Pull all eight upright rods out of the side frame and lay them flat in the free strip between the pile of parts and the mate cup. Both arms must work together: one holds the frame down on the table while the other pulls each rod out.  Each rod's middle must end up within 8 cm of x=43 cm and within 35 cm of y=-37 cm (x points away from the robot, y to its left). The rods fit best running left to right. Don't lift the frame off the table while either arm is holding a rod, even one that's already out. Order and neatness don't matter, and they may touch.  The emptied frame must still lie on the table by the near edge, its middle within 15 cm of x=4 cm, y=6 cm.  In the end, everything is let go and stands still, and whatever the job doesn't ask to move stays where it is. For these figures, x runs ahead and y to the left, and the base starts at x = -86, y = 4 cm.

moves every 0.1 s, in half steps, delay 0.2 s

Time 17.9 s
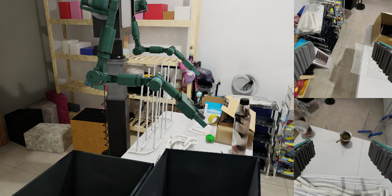C520 R571622505573567488486496401080e446571522 L612618733574566487485499401080e486571756 E485558

R480494509506486504500 L447504495499506498500
R463488516510474507493 L404506490498510496489
R450484526514462507493 L373508486498514495489
R442480532515456504492 L356514485498514496486
R438478534516456502494 L355510488498514496490
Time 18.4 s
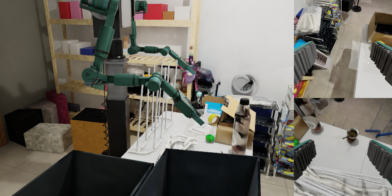C520 R566620509572570503501503400076e442567508 L598617732576563483480498402073e472569760 E485558

R438478538519456498492 L354510486497514497487
R437478541520456496494 L355510484496516495490
R435478542520458491493 L354510477498516495486
R437478545521460488494 L355510475498516495489
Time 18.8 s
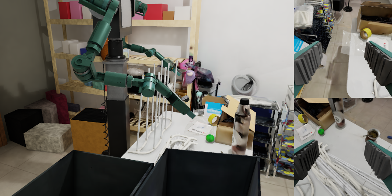C520 R554615518566566536535515408066e435556485 L568619728576559473469497405057e444560766 E485558

R438476547522462486493 L360510461496518495485
R439474549523462483495 L362510454498518495489
R441474550523464483494 L371510437497520493485
R443474549524464481495 L379510420494522492489
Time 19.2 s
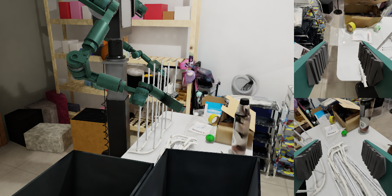C520 R540610528556553564564521426058e431552482 L539620721575555462457497410040e423546767 E485558

R444472551525464478494 L401508400494522492485
R445472553525464478495 L417508386496522491489
R447474552524466476494 L439506372494522492487
R447474552524466476500 L455508365494522492490
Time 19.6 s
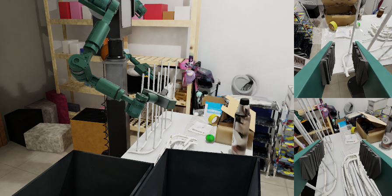C520 R527604539542532585585520451051e432556486 L515622703570549449442497418022e414538762 E485558

R449476549523470479495 L477506359496522491492
R454476544521472478500 L489510356496520491495
R465482535517478484500 L516514364495514493492
R478488525512484488500 L539516371497510497495e559554435
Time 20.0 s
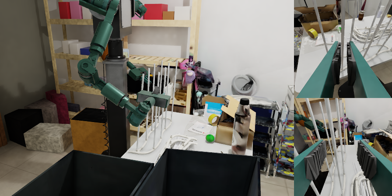C520 R517600548525513596596512473045e439559490 L507624678565544437431498428009e415541753 E485558

R490494511506492493500 L546512407498506496500e553542452
R497496503 L539508441
L521504473
L505500491
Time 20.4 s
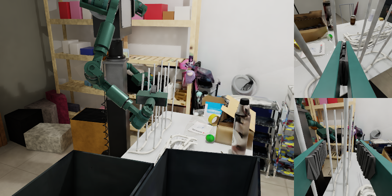C520 R512597553514502599599505486043e444561493 L512627652561539431425499434000e426551740 E485558

L500500500
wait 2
R500514500e498514501 L499514498e501514502
R500528500e498528501 L502528499e501528502
R500536500e498536501 L500536500e500536500
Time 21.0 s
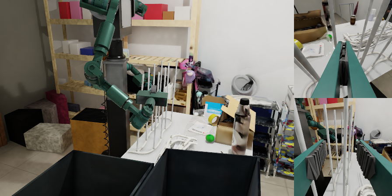C520 R512597553514502599599505486043e444562493 L515628649561539431425500434000e428553737 E485558

R500536500e500536500 L500536500e500536500
R500536500e500536500 L500536500e500536500
R500536500e500536500 L500534500e500536500
R500536500e500536500 L500536500e500536500
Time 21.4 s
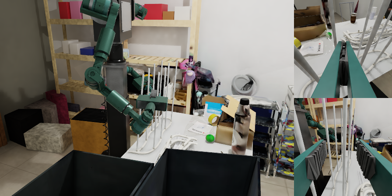C520 R512604553514502599599505486043e444568493 L515635649561539431425499434000e428560737 E485558

R500536500e498534501 L500536500e500536500
R500536500e498534501 L500536500e500536500
R500536500e498534501 L500536500e500536500
R500536500e498536501 L499536498e500536500
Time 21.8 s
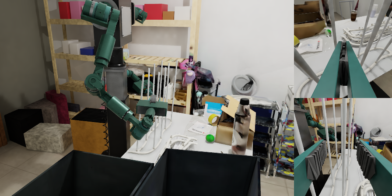C520 R512611553514502599599505486043e444575493 L515642649561539431425500434000e428567737 E485558

R500536500e498536501 L500536500e500536500
R500536500e498534501 L500534500e500534500
R500536500e498534501 L500534500e500534500
R500536500e498534501 L500536500e500536500
